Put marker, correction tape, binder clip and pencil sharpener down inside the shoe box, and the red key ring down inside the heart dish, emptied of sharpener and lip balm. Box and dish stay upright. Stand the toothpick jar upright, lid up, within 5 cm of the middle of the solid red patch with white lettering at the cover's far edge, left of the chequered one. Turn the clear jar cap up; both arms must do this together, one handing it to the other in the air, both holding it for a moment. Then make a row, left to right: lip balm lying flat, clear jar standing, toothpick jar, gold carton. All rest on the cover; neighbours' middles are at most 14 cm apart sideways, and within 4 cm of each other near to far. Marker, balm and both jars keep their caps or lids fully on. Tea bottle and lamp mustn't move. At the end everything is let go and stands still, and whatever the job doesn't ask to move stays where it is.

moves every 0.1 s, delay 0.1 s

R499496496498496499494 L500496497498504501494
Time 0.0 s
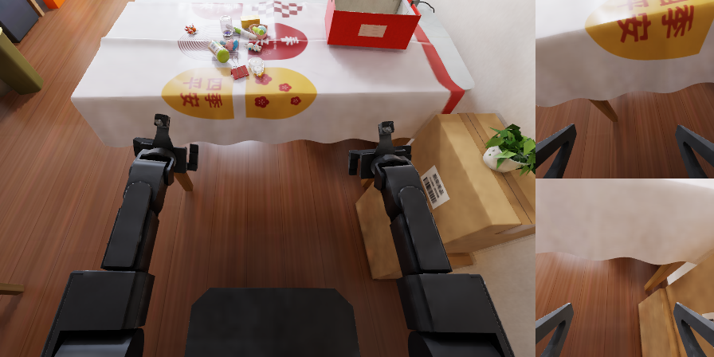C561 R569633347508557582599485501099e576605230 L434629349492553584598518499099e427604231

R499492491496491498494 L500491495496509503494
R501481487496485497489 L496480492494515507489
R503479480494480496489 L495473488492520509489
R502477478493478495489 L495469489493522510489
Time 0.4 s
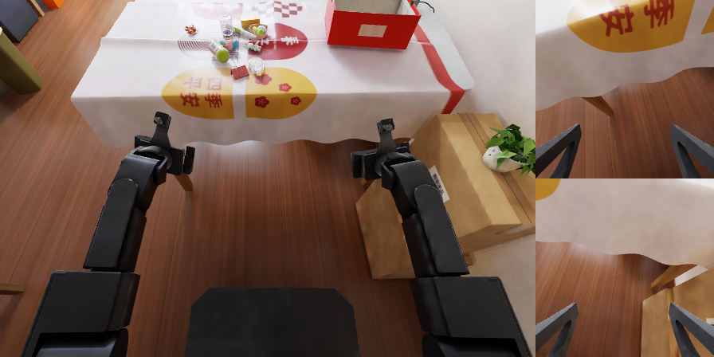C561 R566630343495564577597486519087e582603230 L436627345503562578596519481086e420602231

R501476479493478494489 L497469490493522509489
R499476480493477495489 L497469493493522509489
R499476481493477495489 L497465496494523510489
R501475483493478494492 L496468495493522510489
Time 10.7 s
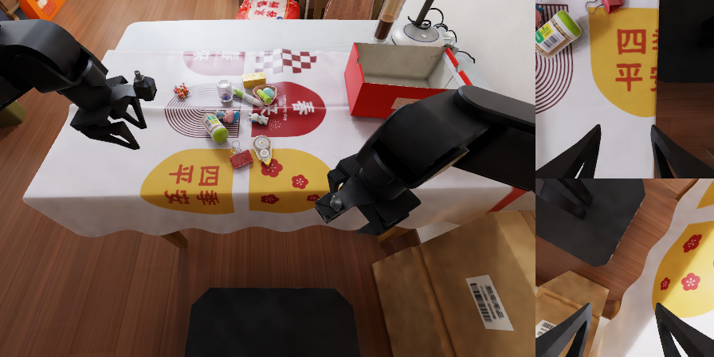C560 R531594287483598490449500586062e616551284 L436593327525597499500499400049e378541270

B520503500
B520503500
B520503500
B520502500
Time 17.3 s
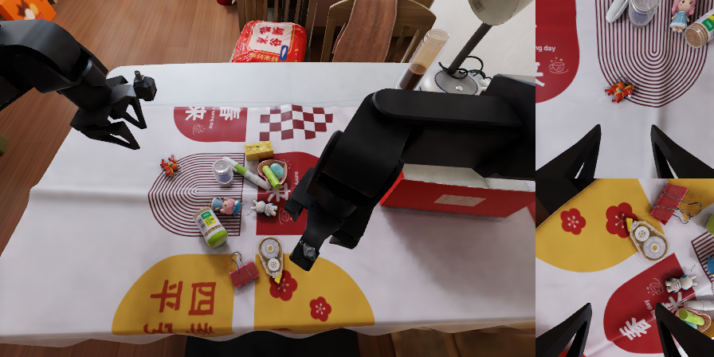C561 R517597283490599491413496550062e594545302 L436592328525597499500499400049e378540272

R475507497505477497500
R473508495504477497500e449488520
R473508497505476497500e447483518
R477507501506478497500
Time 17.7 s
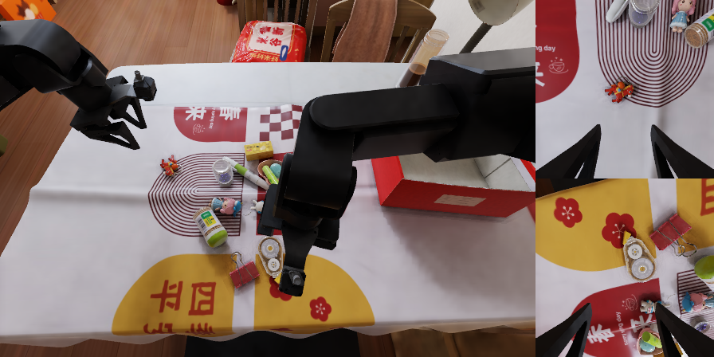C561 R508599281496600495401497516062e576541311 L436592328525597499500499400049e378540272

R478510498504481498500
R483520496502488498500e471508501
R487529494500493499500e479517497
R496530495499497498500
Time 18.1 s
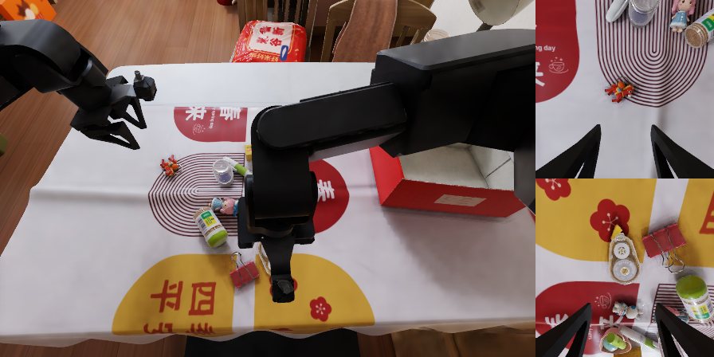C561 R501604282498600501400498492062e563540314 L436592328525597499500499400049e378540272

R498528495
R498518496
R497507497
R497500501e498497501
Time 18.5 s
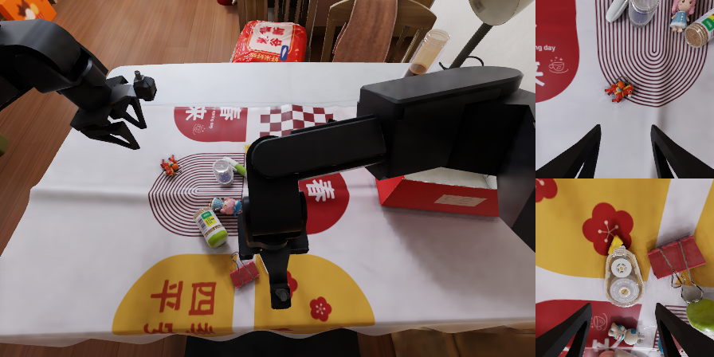C561 R501613280500600500401500490062e561548311 L436592328525597499500499400049e378540272

R497500502e498496501
R498499504
R498500502
hold
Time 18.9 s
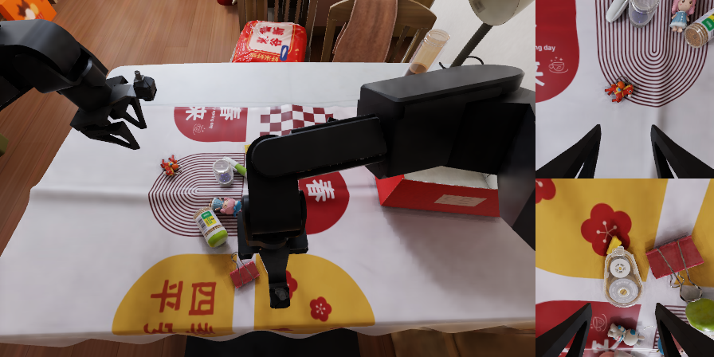C561 R500612280500600499400500490062e561548311 L436592328525597499500499400049e378540272

hold
hold
hold
hold
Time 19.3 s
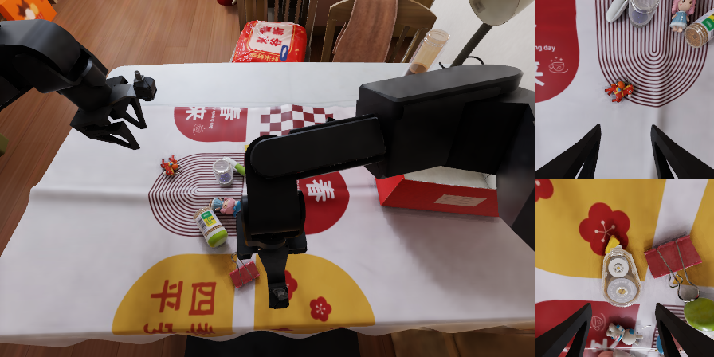C561 R500612280499600500400499490062e561548311 L436592328525597499500499400049e378540272

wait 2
R501508500
R501515500501499500500
R501519495
R500520492496501500500e502514494
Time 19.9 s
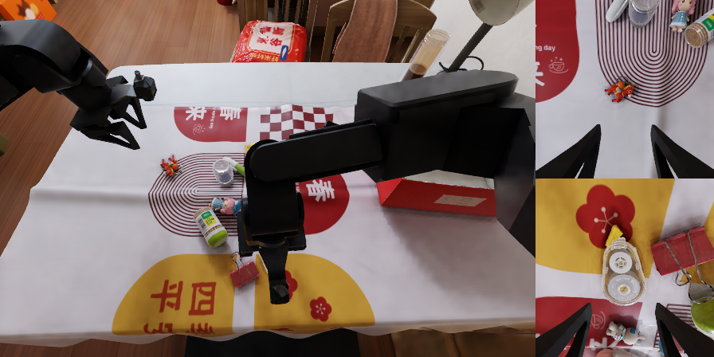C561 R500616282500600503401501488062e561550311 L436592328525597499500499400049e378540272

R501518496497502500500e502505498
R504515500
R502509499
R501505495e502502499
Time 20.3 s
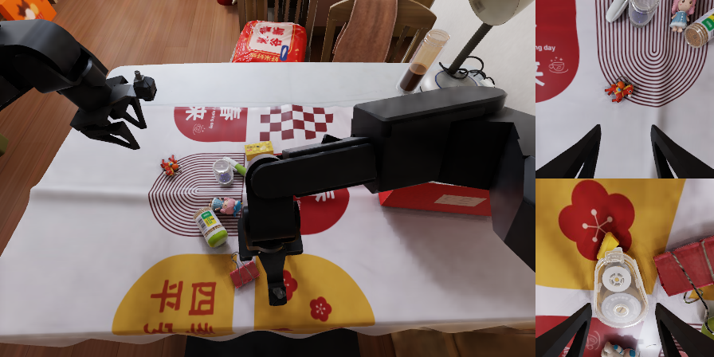C561 R500622282500600503401500489062e561554309 L436592328525597499500499400049e378540272

R502502494498501501494e502500500
R502501498500500500494
R503500498499500500489
R503499498499499500489
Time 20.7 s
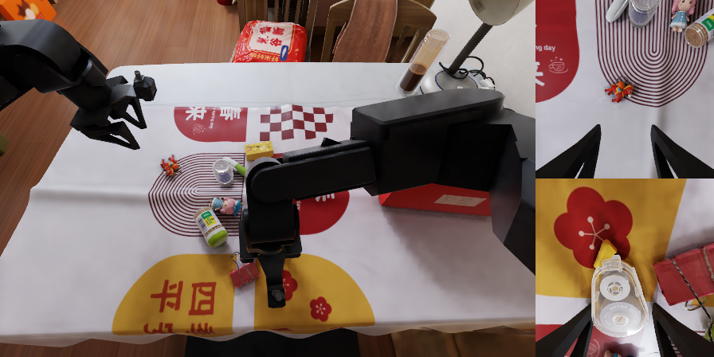C561 R500623281500600501401500490054e561554309 L436592328525597499500499400049e378540272

R501499499499500500489
R500500498500500501489
R501500499500500501494
R501499498499500500494
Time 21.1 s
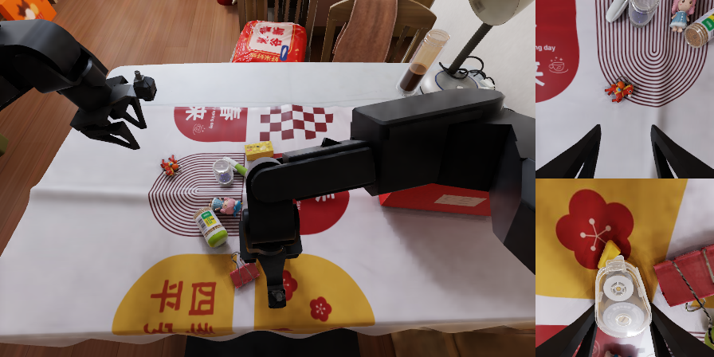C561 R500623280500600501401500489048e561554309 L436592328525597499500499400049e378540272

R501500500500500500494
R501501499499500500505
hold
hold
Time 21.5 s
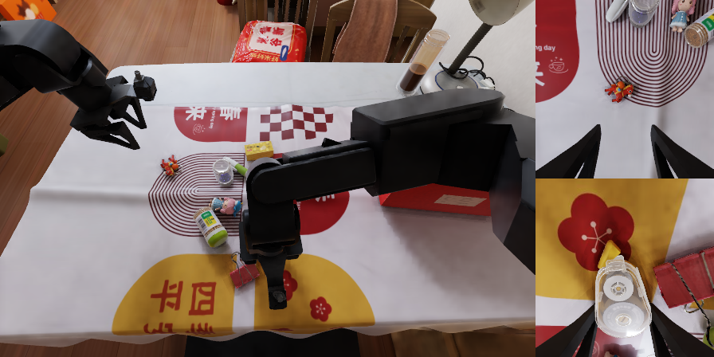C561 R500623280500600500401500489048e561554309 L436592328525597499500499400049e378540272

hold
hold
hold
hold
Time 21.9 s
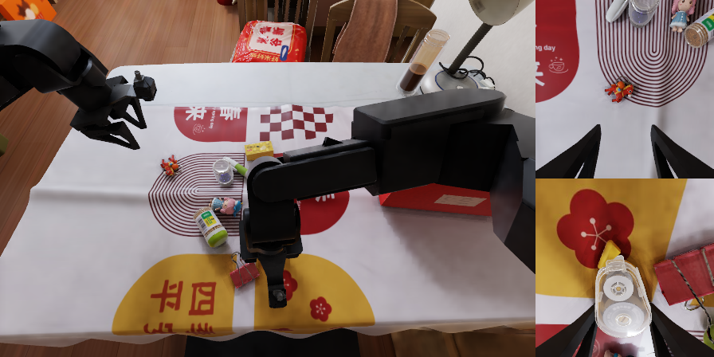C561 R500623281499600500401500489048e561554309 L436592328525597499500499400049e378540272

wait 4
R501488500
R502476501500501500500
R513460509503505500500e504438521
R523452518505509500500e516426520 Le498485504
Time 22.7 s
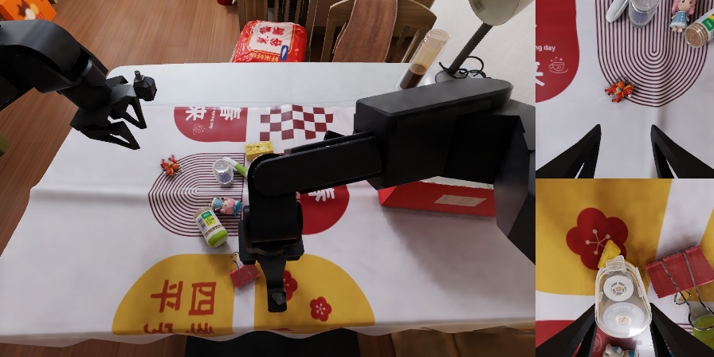C561 R500617279498600497400498494048e563549310 L436592328525597499500499400049e378540272

R542456525506513499500 Le498482504
R549464522504520501500 L493499499500501503500
R555470520502522501500 L498501498
R553468522503522502500 L502502499
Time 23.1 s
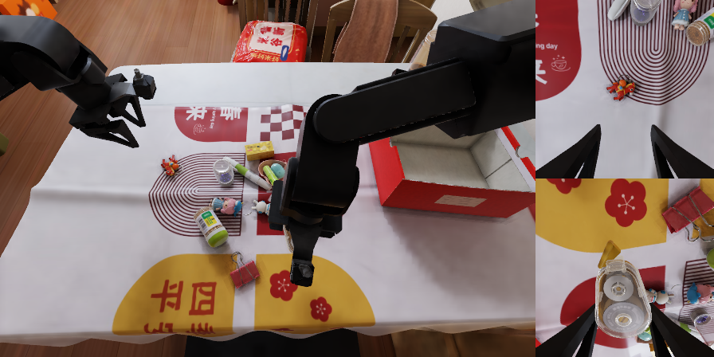C561 R515601287496600504402496518048e579527312 L436592328524597500499500400049e378536273

R552470526504524503500 L502502499
R553472526504524503500 L501503498e499488503
R554478525504525503500 L510501498500505500494e503489509
R553481527505525503500 L517498497501509501494
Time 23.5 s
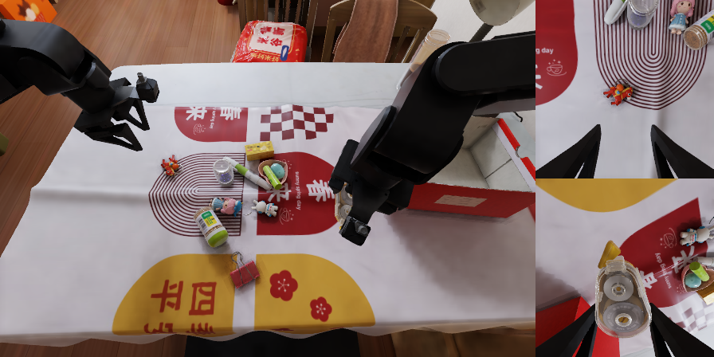C561 R537591297495599509414491550048e607516299 L437593327526597498498499400048e378535274

R554487528504524503500 L538500494500517499489
R555490531504525503500 L554503491499524498489
R558494537505527503500 L563502492500526497491
R560495537505528503500 L559501492500526498500
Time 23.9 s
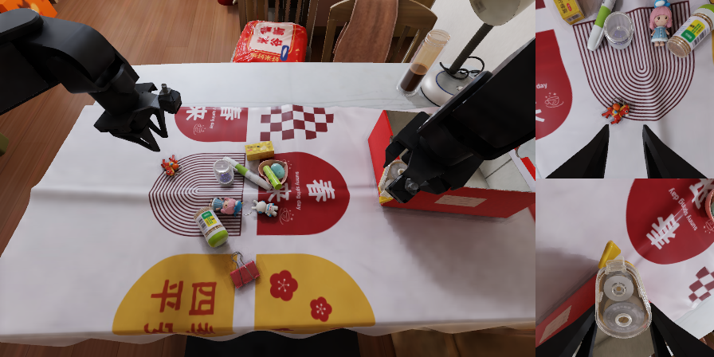C561 R558587305494599515436485575048e626512280 L450593324524597492475499403032e384536282

R561497535504528502500 L556501491499526498500e537495541
R560499534504527502500e519503466 L556501492499525498500e542493541
R560500534504528502500e515504471 L553501494500525500500
R562501532503528503500 L553504493499524499500
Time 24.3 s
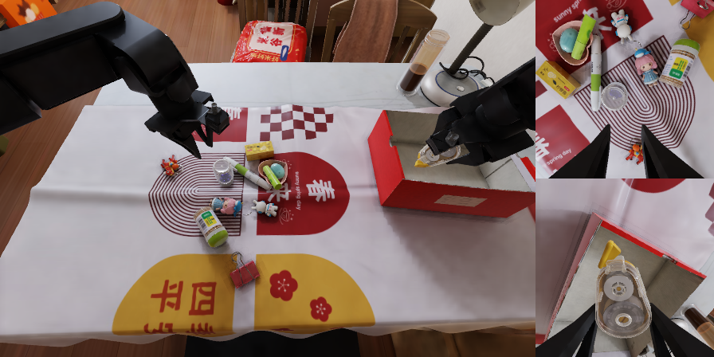C561 R580586317497597522467478592048e636512265 L471593320522596483440500420030e399536296

R561502531503526502500 L554505493498524499500
R560504530503525502500 L553503495499523500500
R546518522501519502500 L551505496499521500500
R536527517501514500500 L548508496499520500500
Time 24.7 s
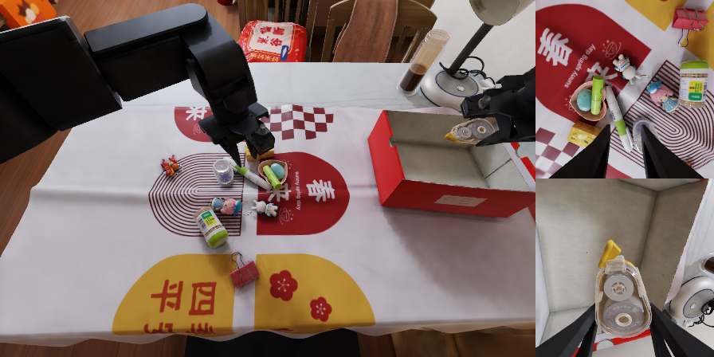C561 R601587328500596527499473596048e639513258 L492595315516596476416501446030e418539307

R519545507499508500500 L532511497498513500500
R509558503499504499500 L520515498499508501500
R500559499497501499500 L508525497499503501500
R494553498496499500500e491527518 L503529491496501501500
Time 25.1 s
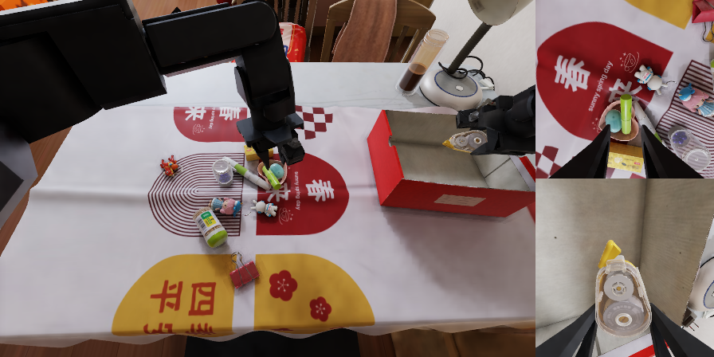C561 R609604331503595530510470595048e638518260 L503600316512596476408502461030e432535313

R496535503e493521513 L503521492496500500500e506505501
R498523504 L506506494497500499500e506489504
R499508508
R498504507 L501497502
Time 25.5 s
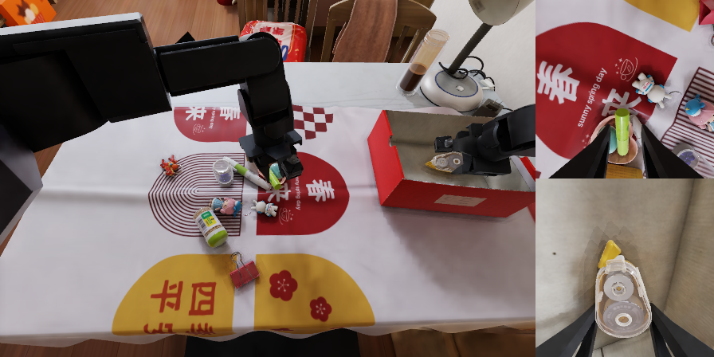C561 R609617329503596527509473596048e637524263 L503607314512595473408500461030e433538313

R496502506 L502500498
R496502506 L502500498
R495502506 L502500499
R495502506 L502499500
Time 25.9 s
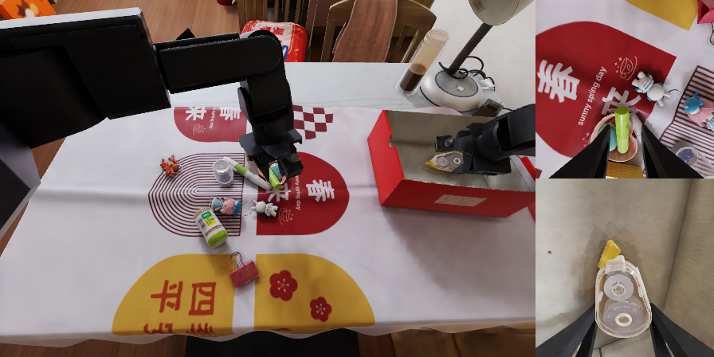C561 R609617330503596527509473596048e637524263 L503607314511595472408500461030e434537313

R496502504
R500500502
hold
hold
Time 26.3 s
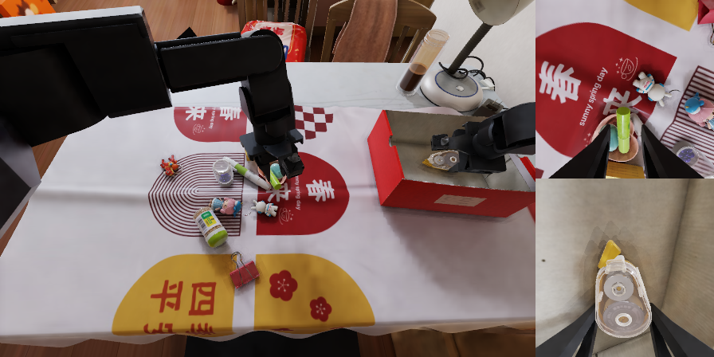C561 R608617331502596527509473596048e636525265 L503607314511595473408500462030e434536314

hold
R500500500500500500514 L501506501
R500500500500500500514 L501513501
R500500500500500500509 L501518497e506497502
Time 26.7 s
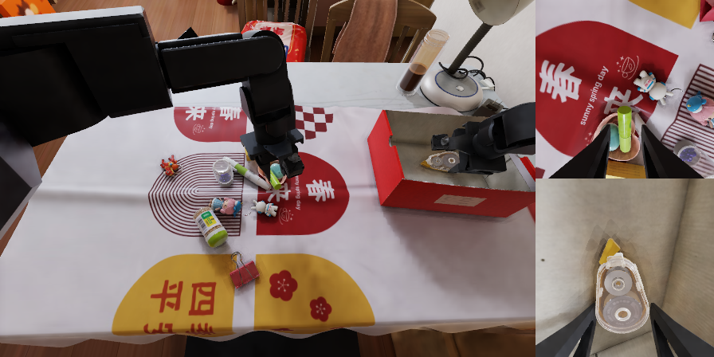C561 R608617331502596527509473596056e636525265 L504607315511596474407501462030e435536314

L499523495e507495502
L493520499499499503500
L497514506
R500490500 L499510503e506491503
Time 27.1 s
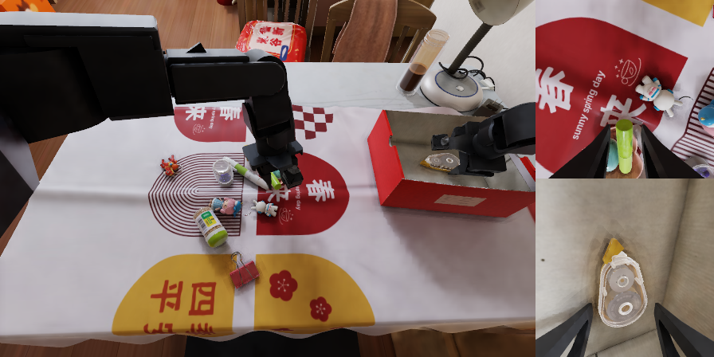C561 R608617331502596527509473596060e636525265 L504614313512595472407501462030e437535314

R500479500 L499507499e507486504
R498458502 L495501504501501502494
R499445501 L498499505501499501494
R502438503504500501500 L498502502500499501489
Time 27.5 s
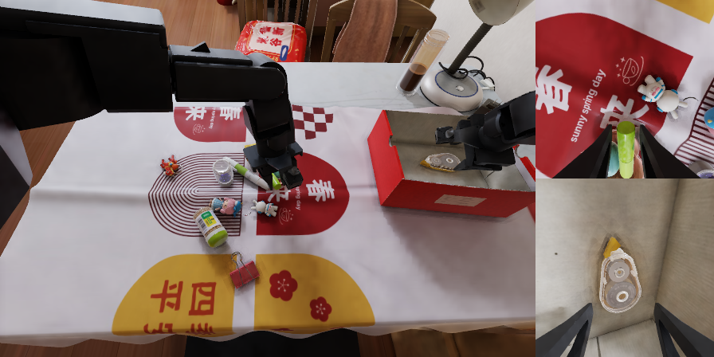C561 R608609331503597524508475597060e637522264 L504616313512595472408501462026e439532315

R501440502504500501500 L499502500499499500489e504491502
R499454500 L499503501500499500490e505488502
R500465500 L496501502501500502491
R500482497 L499501501500500501494
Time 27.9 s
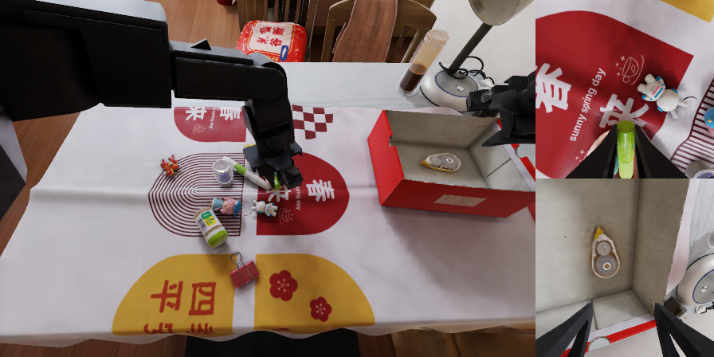C561 R608590332503596527508473596060e639515259 L504616314512595472408500462017e440529316

R501490498 L500501501500500500494
R501495497 L500501501500499499504
R501495497
R501495497 L498501499
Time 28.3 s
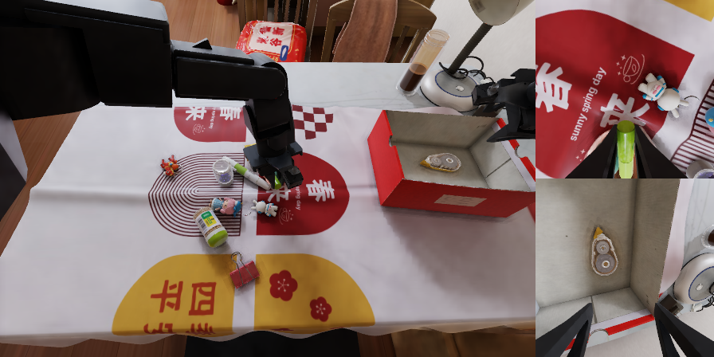C561 R608588332503596527508473596060e639514258 L504616314512595472408500461016e440529316

R501495497 L498501499
R501496498 L498501499
R500497499
R500498500
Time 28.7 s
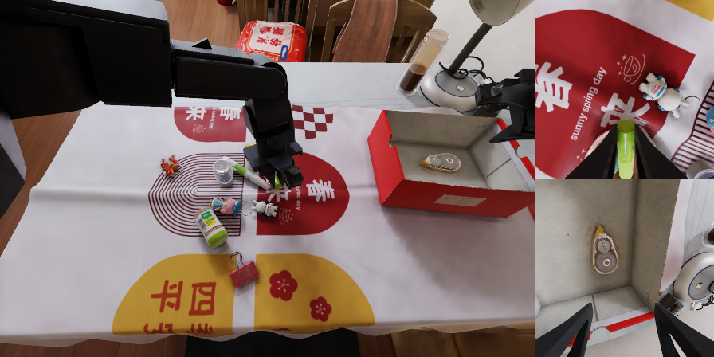C561 R608587331503596528508472596060e640514257 L504616314512595472408501461016e440529316

hold
hold
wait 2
R489500495499495499510 L498489500
R479500489499490499510 L497478500
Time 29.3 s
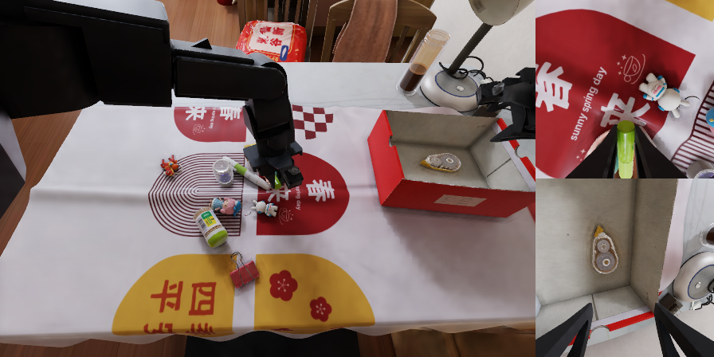C561 R608587331503596528508472596062e640514257 L504616314512595472408500461016e440528316

R461500482498482498506 L490466507501497501500
R452501476498477497500 L484460514503493501500
R444501475498474497500 L471467524505488501500e472464495
R440502474498472496500 L461475527505485502500e467467492
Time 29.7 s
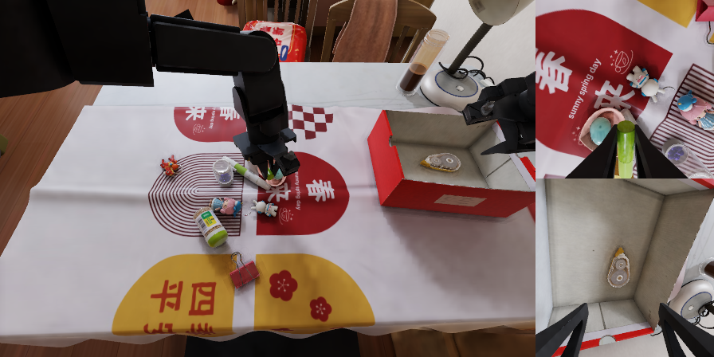C561 R595586323500597525486475596069e639514258 L499606316511596473411497454016e435521316

R437502475498470497500 L447484529504483505500
R440504473497471497500 L448488528503481504500
R443504474498472496500 L448490531504479505500
R442504472497471496500e477513541 L447489536506479505500
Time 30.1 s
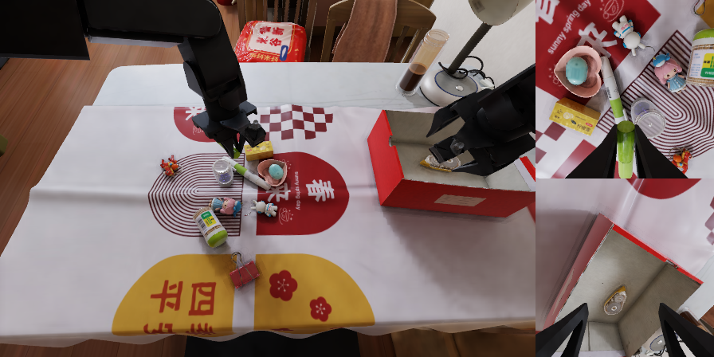C561 R574585313496597522451479585069e635515267 L480601326510598480425494434016e422512312

R441504470497471497500e472513545 L446490537505479504500
R439505471496472499500 L445493535504478504500
R440507467495472497500 L446495536505478505500
R442508468496471496500 L445496536506478505500
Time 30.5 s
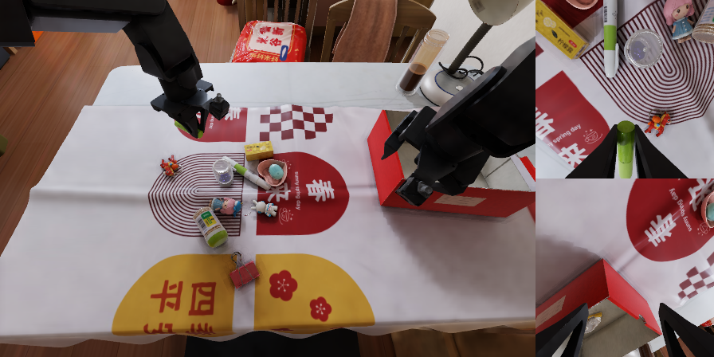C561 R553585303493598517423484562069e624518283 L459600338506599488447493416016e413508307

R442507469497471496500 L445498536505478505500
R444509469497472496500 L444500535505478505500
R445511468497471496500 L445501535505478505500e488511494
R445512468497472496500 L444503533505478504500e490515496
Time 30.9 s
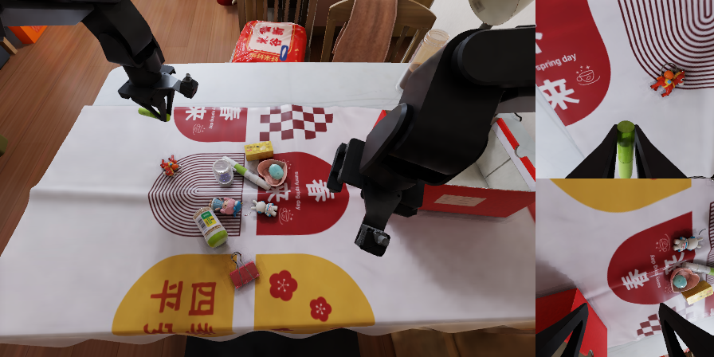C561 R531588293493599511405490530069e602520302 L438600351499600495473495404016e409508305

R446514469497473496500 L455514527504480501500
R447516470496473496500 L461521521503484502500
R448518474497475495500 L478531513502490501500
R446521473497476495500e414515509 L493540507500495500500
